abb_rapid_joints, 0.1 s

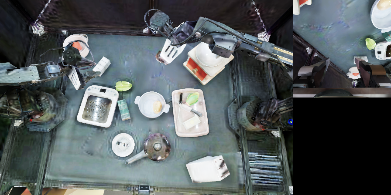R joints -25 3 1 -3 60 8, 197 -52 216, 22 38 -90, -86 51 1, 61. L joints 28 -42 66 16 12 -17, 146 219 154, 42 -70 -58, 86 50 2, 36. Camera -161 6 799, 29 0 -96, 4 -100 1
T_ROB_R: MoveAbsJ [-25.0,2.9,0.8,-2.7,59.6,7.6], vmax, fine, tool0;
T_ROB_R: g_MoveTo 60.6;
T_ROB_L: MoveAbsJ [28.5,-41.6,65.7,16.3,11.9,-16.7], vmax, fine, tool0;
T_ROB_L: g_MoveTo 35.8;

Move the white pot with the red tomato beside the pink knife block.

T_ROB_R: MoveAbsJ [-27.3,-4.2,7.1,-2.1,60.1,6.2], vmax, fine, tool0;
T_ROB_L: MoveAbsJ [33.2,-39.8,62.8,11.9,15.8,-8.4], vmax, fine, tool0;
T_ROB_L: g_MoveTo 35.6;
